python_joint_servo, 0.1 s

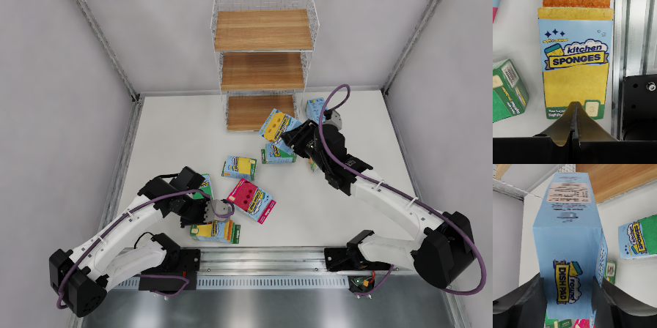R joints 34 66 47 1 11 54, 327 -93 243, 87 36 -33, 0 -68 -73, 38. L joints -37 52 43 -66 20 54, 101 187 112, -3 -41 -91, -100 7 0, 0. Camera -158 15 939, 49 3 -87, 0 -100 -4
right.servo_j([0.586, 1.160, 0.817, 0.012, 0.195, 0.934])
right.gripper.move(0.038)
left.servo_j([-0.653, 0.907, 0.748, -1.159, 0.351, 0.948])
left.gripper.move(0.000)

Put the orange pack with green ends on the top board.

right.servo_j([0.640, 1.203, 0.777, 0.248, 0.403, 1.110])
right.gripper.move(0.000)
